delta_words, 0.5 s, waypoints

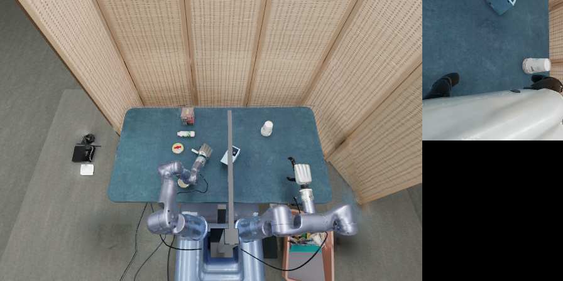R 415 1188 438, -40 75 52, 0 -57 82, 98, tips -2 76 138, -9 158 140, -21 78 98, -34 85 78, -49 82 69. L -58 1402 609, -21 97 13, 54 0 84, 12, tips -13 95 114, 1 113 138, 12 80 93, 28 85 80, 45 83 72. Camera 1411, -1 89 46, 100 1 0

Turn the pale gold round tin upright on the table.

R close 1i500500500 L left 1 up 1 near 1 tipaway 0 open 16t500500501i500504502
